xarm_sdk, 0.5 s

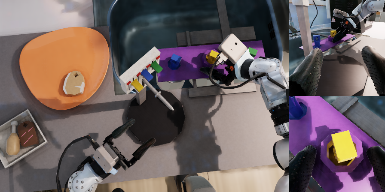R 403 -219 36, 60 41 -69, 55 -83 -2, 67. L 264 27 98, 43 -90 11, -90 -43 1, 53. Camera 163 45 803, 25 -7 -97, -28 -96 0
right.set_servo_cartesian([402.5, -218.7, 36.5, -178.7, -46.5, 32.7])
right.set_gripper_position(735)
left.set_servo_cartesian([264.1, 27.1, 97.6, 3.2, -83.8, 112.2])
left.set_gripper_position(579)

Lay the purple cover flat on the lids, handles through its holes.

right.set_servo_cartesian([382.5, -233.5, 70.9, -178.8, -46.4, 32.8])
right.set_gripper_position(745)
left.set_servo_cartesian([264.1, 27.1, 97.7, 3.1, -83.7, 112.2])
left.set_gripper_position(590)
